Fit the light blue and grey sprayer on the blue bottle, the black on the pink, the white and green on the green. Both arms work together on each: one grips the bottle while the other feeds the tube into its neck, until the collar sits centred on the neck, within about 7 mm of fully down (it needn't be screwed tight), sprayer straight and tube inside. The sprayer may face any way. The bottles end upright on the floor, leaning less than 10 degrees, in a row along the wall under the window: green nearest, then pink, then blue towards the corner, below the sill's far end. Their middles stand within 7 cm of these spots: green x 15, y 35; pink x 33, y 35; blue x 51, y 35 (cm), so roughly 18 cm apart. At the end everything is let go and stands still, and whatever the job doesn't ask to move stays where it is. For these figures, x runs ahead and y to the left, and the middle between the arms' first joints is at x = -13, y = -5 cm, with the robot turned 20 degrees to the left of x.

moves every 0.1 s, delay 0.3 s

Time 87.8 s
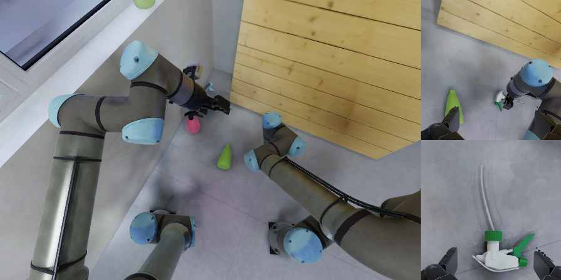C564 R574726321525594477431500428087 L501626332553583517583455466087

hold
L501504502499500501500
L502513508495500502500
L504527517489500505500
L507543525483500508500
L510558529478501511500
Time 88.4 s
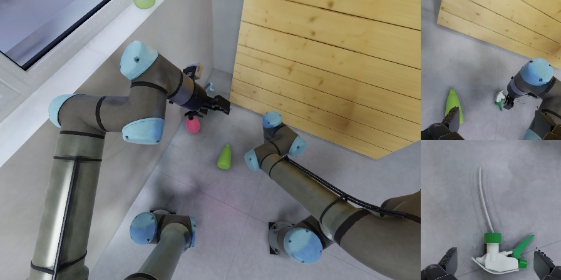C564 R574726321525594476430500428087 L501627333552584516583455467087

L513571530475502514500
L515582528473503517500
L517591523473504519500
L517597517473505521500
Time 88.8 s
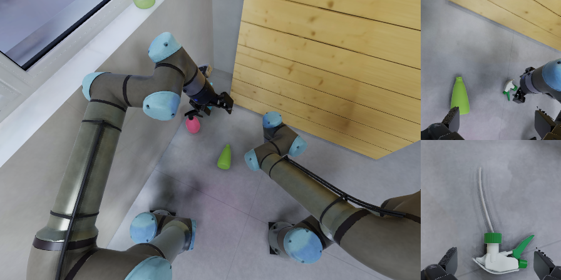C564 R574726321525594476430500428087 L505646343541591493588459477087

L517599510474507522500
L515598503475508522500
L513593497477508521500
L510584493481508519500
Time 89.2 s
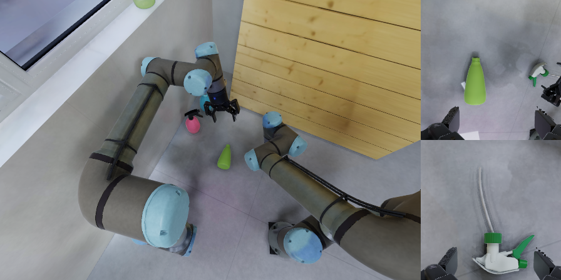C564 R574726321525594476430500428087 L510676349519591464595473483087

L507571491485507516500
L504554491489506512500
L502533494493504508500
L502515497496502504500
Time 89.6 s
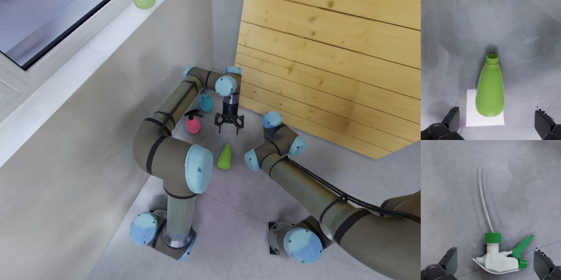C564 R574726321525594476430500428087 L514708348492580440597493478087

L501504499
hold
hold
hold
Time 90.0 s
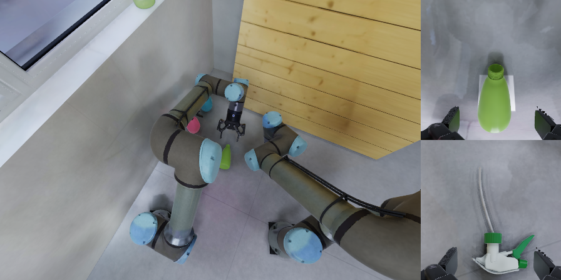C564 R574726321525594476430500428087 L515719347482573434597500474087

R500500500500500500460 L499505496500500500488
R500500500500500500460 L498510492500500500488
R500500500500500500460 L497513488500500500488
R500500500500500500471 L498511489
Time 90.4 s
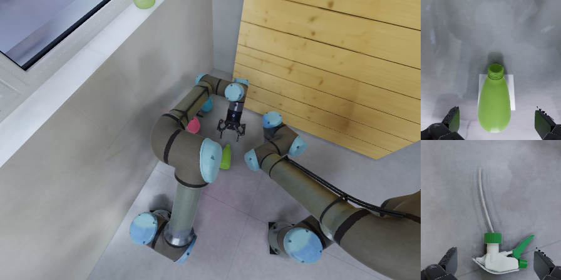C564 R574726321525594476430500428086 L515720346482573434597500474087

R500500500500500500487 L499506493
R501504499500500500494 L499506493
R502508498 L498507492
R504511498 L497511489
